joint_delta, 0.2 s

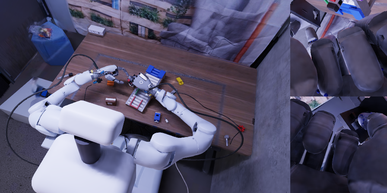R joints -3 -48 -89 -95 -67 -4 -38, 522 97 174, 60 58 -55, -14 -61 -78, 0, tips -42 -160 232, -41 -165 232, -19 -135 143, 4 -133 146, 21 -137 140. L joints 49 50 23 -82 -9 -40 -18, 499 148 175, -9 -79 -61, 99 -15 5, 53, tips -87 135 218, -86 199 218, -35 142 113, -14 142 110, 7 145 107. Camera -170 -242 1221, 48 18 -86, 34 -94 0

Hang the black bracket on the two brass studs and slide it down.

Rt500500500i500500500m500500500 L493492507510491495490503t500500500i500501500m500500500
